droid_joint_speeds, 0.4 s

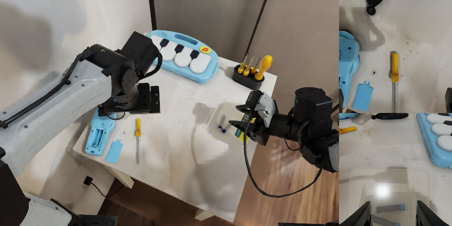R joints 18 87 26 25 -38 -29, 297 -103 87, 42 78 -46, 90 -43 8, 44. L joints -28 93 72 -60 -7 -33, 296 174 124, 20 4 -98, 10 -100 -2, 97. Camera 7 58 709, 43 3 -90, 4 -100 -2

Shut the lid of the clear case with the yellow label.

[0.08, 0.24, 0.04, 0.08, 0.06, 0.07, 0.55, 0.00, 0.00, 0.00, 0.00, 0.00, 0.00, 0.00]
